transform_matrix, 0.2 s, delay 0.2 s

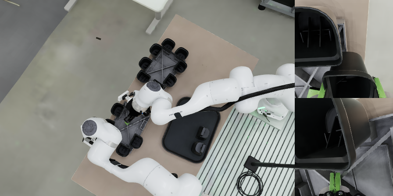R 665 174 40, 15 57 -80, -20 -78 -59, 0. L 742 252 83, 1 -15 -99, 100 5 0, 62. Camera 465 289 1528, 11 -19 -97, -86 -51 0
right matrix: 0.969 -0.195 0.152 0.665 -0.247 -0.781 0.573 0.174 0.007 -0.593 -0.805 0.040; gripper: 0.000
left matrix: -0.051 0.999 0.007 0.742 0.987 0.051 -0.153 0.252 -0.154 -0.001 -0.988 0.083; gripper: 0.062

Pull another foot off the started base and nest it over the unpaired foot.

right matrix: 0.970 -0.197 0.143 0.662 -0.243 -0.790 0.563 0.171 0.002 -0.581 -0.814 0.023
left matrix: -0.051 0.999 0.009 0.743 0.987 0.052 -0.154 0.253 -0.154 0.001 -0.988 0.097; gripper: 0.021
